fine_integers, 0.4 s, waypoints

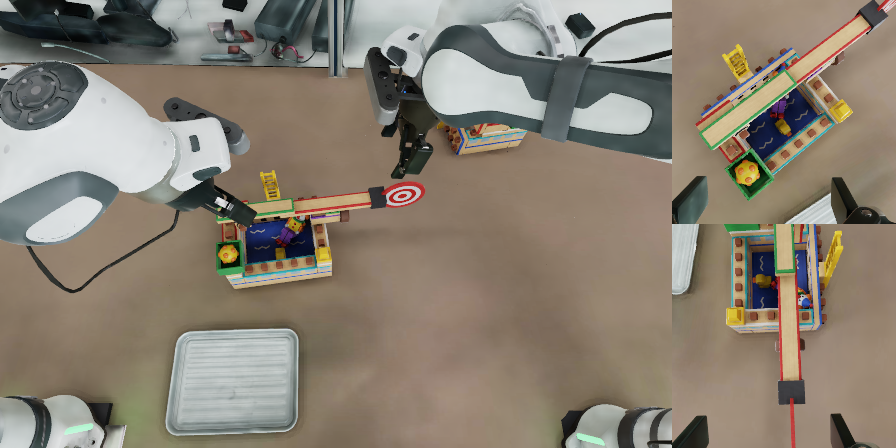R 452 -94 308, -4 26 -96, 99 15 0, 87. L 335 177 316, 22 -19 -96, -48 -87 7, 87. Camera 11 -1 904, 45 0 -89, 2 -100 1
45183,-9445,30751,-19043,-22224,-2506,8668,33472,17734,31563,28876,-7340,3993,8741

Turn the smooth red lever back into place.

45253,-9506,30872,-19033,-22281,-2490,8743,32841,18295,31766,28753,-7354,3946,8718
